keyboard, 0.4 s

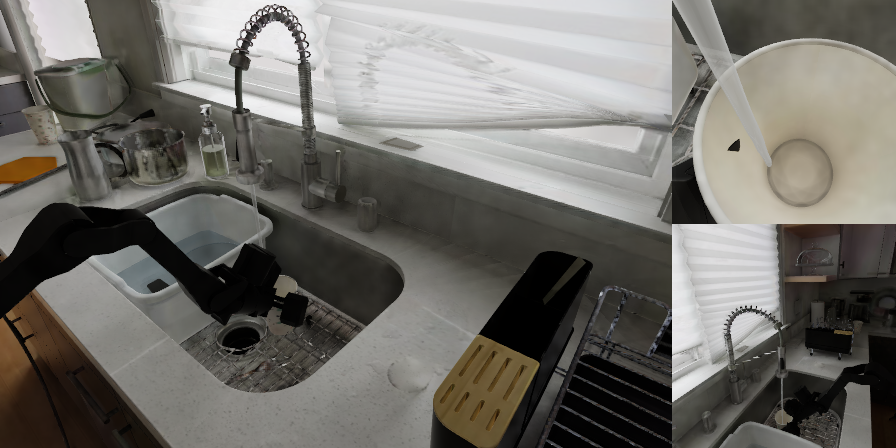R -140 643 732, 32 65 69, 91 -1 -41, 75. Camera 513, -1 52 85, 100 2 0

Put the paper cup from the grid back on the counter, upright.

> d17 r76 s33 x1
